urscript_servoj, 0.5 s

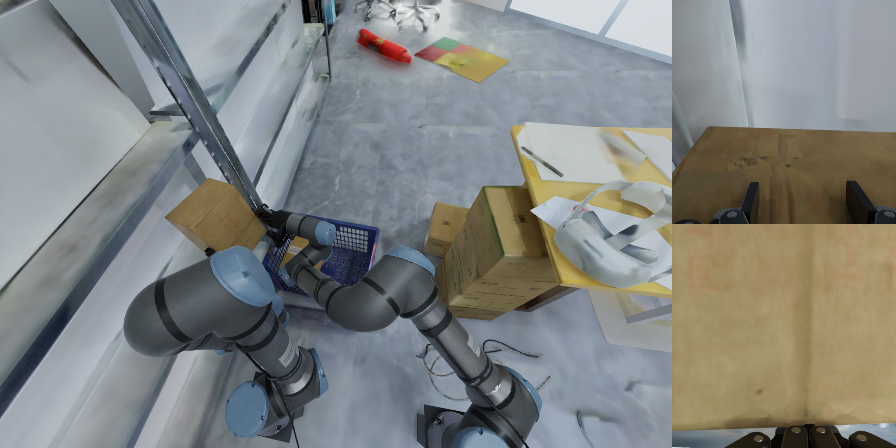R joints -36 -149 -68 35 113 -91, 572 456 580, 23 97 -4, 1 4 100, 0. L joints -53 -109 -153 72 113 -96, 384 525 583, 50 85 -15, 5 15 99, 62. Camera 83 -4 1328, 52 16 -84, 16 -98 -8
servoj([-0.6334, -2.6028, -1.1916, 0.6071, 1.9691, -1.5903]) # right
rq_move(255) # right
servoj([-0.9285, -1.9061, -2.6630, 1.2537, 1.9659, -1.6784]) # left
rq_move(75) # left

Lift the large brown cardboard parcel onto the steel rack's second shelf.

servoj([-0.5570, -2.9449, -0.6490, 0.6074, 1.9341, -1.5341]) # right
servoj([-0.6717, -2.2114, -2.5364, 1.6138, 1.7104, -1.5711]) # left
rq_move(76) # left
